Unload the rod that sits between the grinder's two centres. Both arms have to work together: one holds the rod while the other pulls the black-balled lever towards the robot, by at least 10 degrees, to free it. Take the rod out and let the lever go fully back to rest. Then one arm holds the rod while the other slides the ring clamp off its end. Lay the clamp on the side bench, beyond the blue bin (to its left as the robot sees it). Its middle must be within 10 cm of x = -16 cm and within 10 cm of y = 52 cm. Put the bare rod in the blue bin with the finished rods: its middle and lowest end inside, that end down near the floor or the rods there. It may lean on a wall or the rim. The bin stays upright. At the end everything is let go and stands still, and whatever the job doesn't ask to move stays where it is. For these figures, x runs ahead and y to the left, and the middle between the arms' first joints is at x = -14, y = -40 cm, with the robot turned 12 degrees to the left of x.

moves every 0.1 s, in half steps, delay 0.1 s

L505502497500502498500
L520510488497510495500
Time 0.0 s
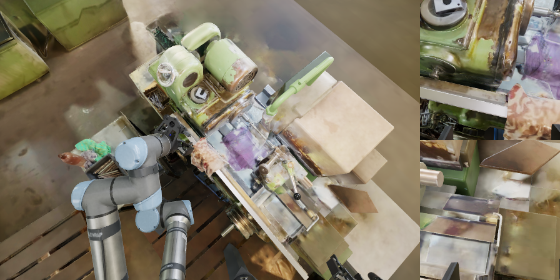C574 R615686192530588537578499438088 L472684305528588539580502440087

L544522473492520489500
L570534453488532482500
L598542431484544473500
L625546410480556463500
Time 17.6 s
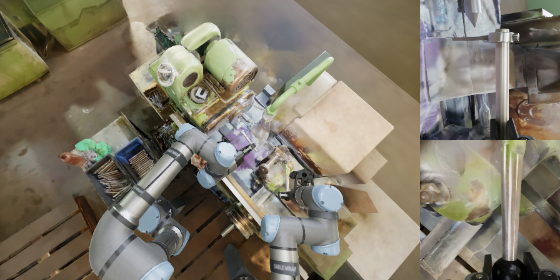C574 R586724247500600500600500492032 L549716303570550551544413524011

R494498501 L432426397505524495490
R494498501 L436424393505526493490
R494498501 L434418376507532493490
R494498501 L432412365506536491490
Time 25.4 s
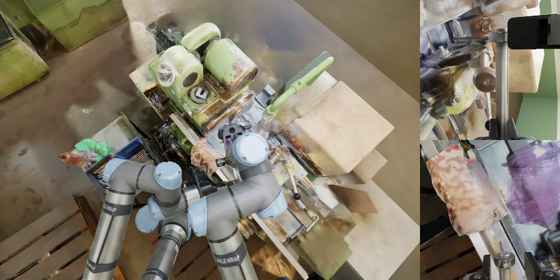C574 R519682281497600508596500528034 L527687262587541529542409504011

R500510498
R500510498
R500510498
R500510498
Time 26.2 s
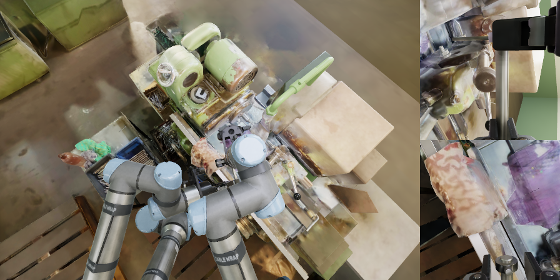C574 R519684281497600508596500528034 L527687262587541529542409504011

R500506498
R500506498
R500506498
R500506498
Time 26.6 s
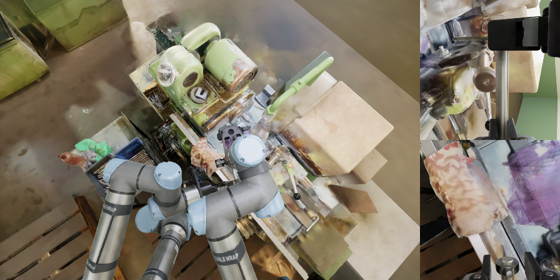C574 R519685281497600508596500528034 L527687262587541529542409504011

R500506498
R500506498
R500506498
R500506500
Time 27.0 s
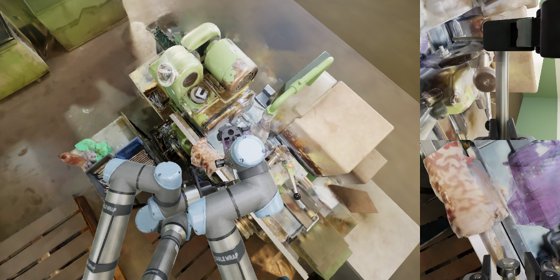C574 R519686281497600508596500528034 L527687262587541529542409504011

R502504500
hold
hold
hold
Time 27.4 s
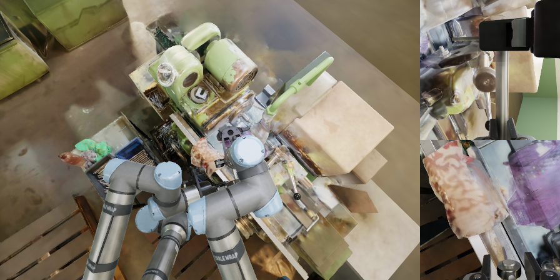C574 R519687281497600508596500528034 L527687262587541529542409504011

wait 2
R502498498500500500467
R500498500500500500467
R500498500500500500467
hold
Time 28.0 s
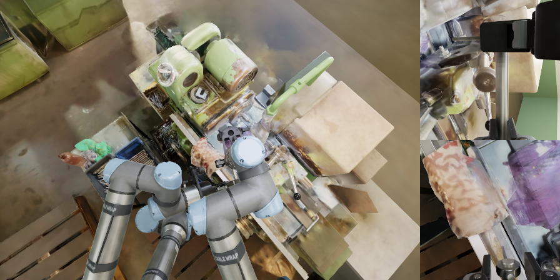C574 R519687281497600508596500528034 L527687262587541529542409504011

R500500500500500500478
R500500500500500500478
R500500500500500500478
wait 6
R498500502
R497500507
R496498509
R496498513
R493500518
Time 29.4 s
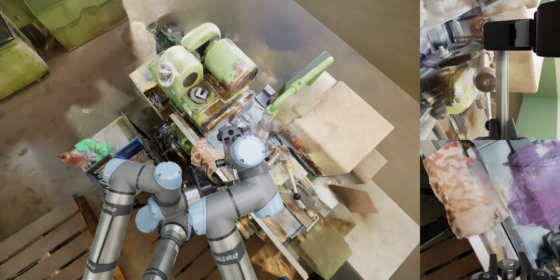C574 R519686281497600508596500528023 L527687262587541529542409504011

R493500524
R491494528
R492488532
R492472532
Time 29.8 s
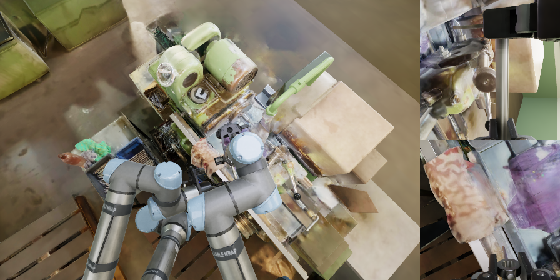C574 R518686283497600508596500528023 L527687262587541529542409504011

R492458530
R493434526
R494416522
R495400517
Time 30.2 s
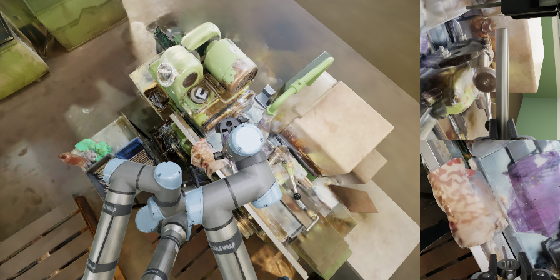C574 R517681287497600508596500528023 L527687262587541529542409504011

R498388511
R499412506
R500440502
R500468500
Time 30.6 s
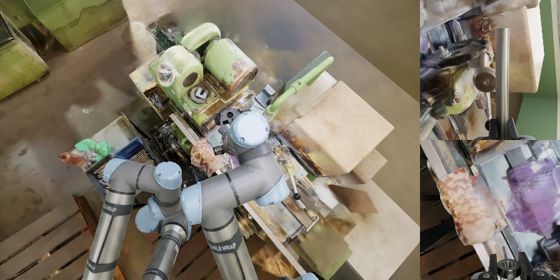C574 R517669289497600508596500528023 L527687262587541529542409504011

R500486500
R500494502
R500498502
R500500502
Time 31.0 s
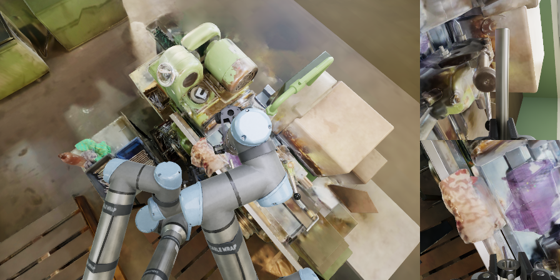C574 R517666289497600508596500528023 L527687262587541529542409504011

hold
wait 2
L493504516496494501490
L471518561489480504490
L434538628474456511490
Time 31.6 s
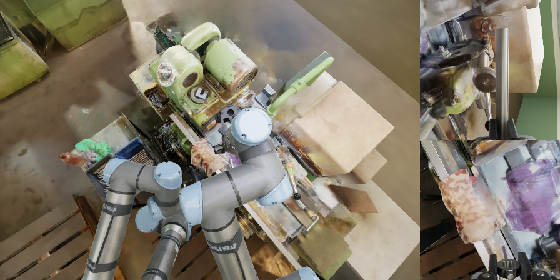C574 R517666289497600508596500528023 L527687262587541529542409504011

L381564699457426519490
L392556675462434516490
L335576713449412520490
L366560657462432514490
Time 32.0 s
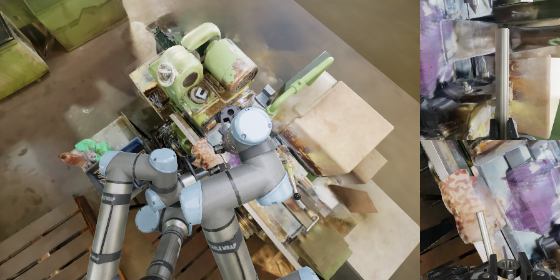C574 R517666289497600508596500528023 L518692278578549540543413523011

L299582687448410517490
L338564639460430512490
L261586660446404515490
L309568616458424513490
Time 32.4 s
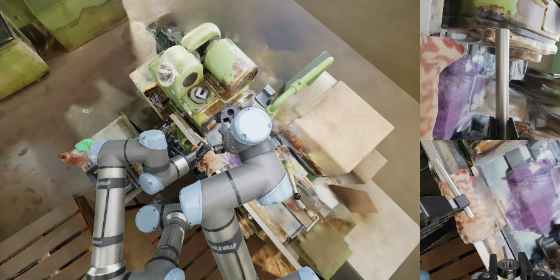C574 R517666289497600508596500528023 L497702302556564553535424555011

L231588621444398513490
L286568584457422511490
L215584574445398511490
L277564547457422509490
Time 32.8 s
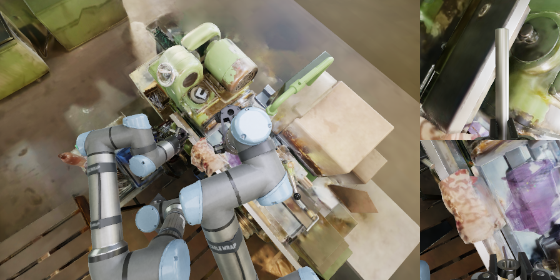C574 R517666289497600508596500528023 L469711316532577555514439578011

L218576526447402511490
L282558509459424508490
L236566484451408508490
L300548479462430506490
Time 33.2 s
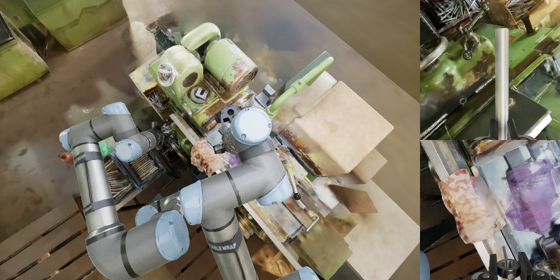C574 R517666289497600508596500528023 L443718321512587547488454588011

L271552454456420507490
L267550435454418505490
L276546422454420505490
L316536427462432504490
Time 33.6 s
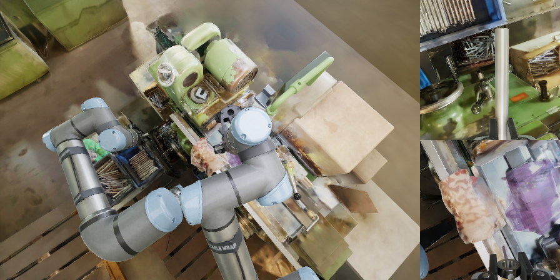C574 R517666289497600508596500528023 L412726317495595530457471585011

L374524444474454503490
L425514464484472503490
L461508479492486502490
L482504489496492501490
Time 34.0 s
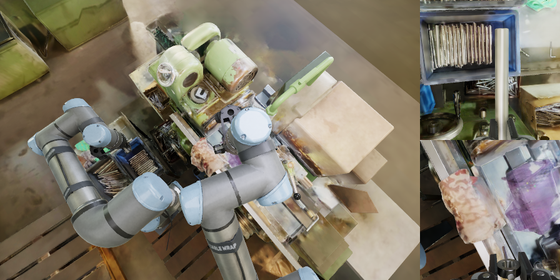C574 R517666289497600508596500528023 L394729310488598516439480577011

L491502494
L495500497
hold
hold
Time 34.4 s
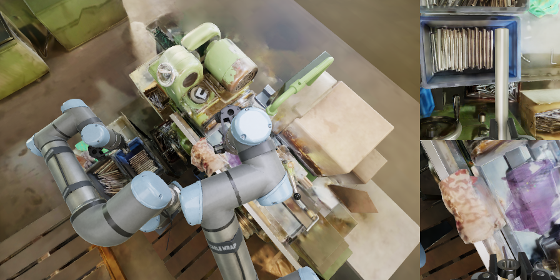C574 R517666289497600508596500528023 L393730309488598515437481575011

hold
L493514504
L477554517496500499490
L455614531493500495490
L435686544491500494490
L424756546488498490490
L440718535490498492490
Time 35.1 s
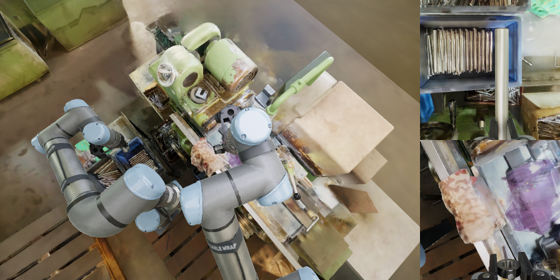C574 R517666289497600508596500528023 L388741313489599512437483576011

L444758524488498490490
L456790507487498488490
L469736500490498492490
L483764485488498490490
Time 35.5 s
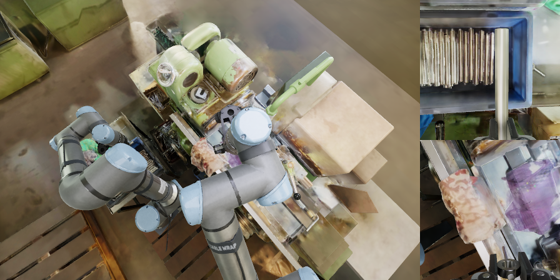C574 R517666289497600508596500528023 L381767316493599508435489576011

L498772468488498490490
L504716469490498492490
L514714458490498492490
L522690455492498491490
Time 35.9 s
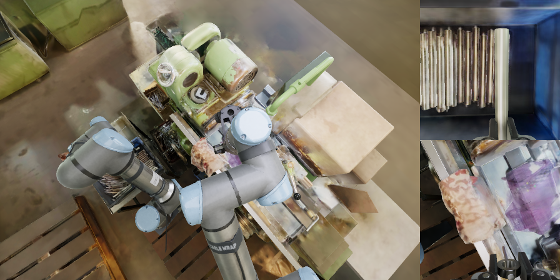C574 R517666289497600508596500528023 L379799315496600503434495575011

L522654459493500493490
L518610468495500495490
L514566479
L508536488
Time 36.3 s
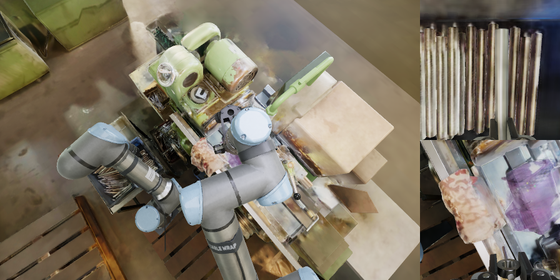C574 R517666289497600508596500528023 L381820310500600500434500575011

L505518493
L504508497
L502504498
hold
